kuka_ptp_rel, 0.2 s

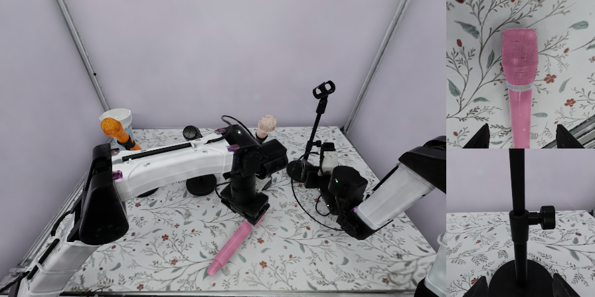R joints 27 109 24 76 26 4, 399 -278 106, 99 1 -12, 1 -100 0, 59. L joints -64 138 132 -80 2 -24, 208 -38 96, 1 -9 -100, -65 -75 6, 61. Camera -91 9 579, 77 2 -64, 2 -100 -1

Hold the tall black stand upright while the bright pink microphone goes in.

R: PTP_REL {A1 -1.75, A2 2.34, A3 3.93, A4 -1.57, A5 -2.12, A6 -0.62}
R: GRIP(59.7)
L: PTP_REL {A1 -0.20, A2 -0.07, A3 -5.19, A4 5.98, A5 -0.29, A6 -0.54}
L: GRIP(59.9)
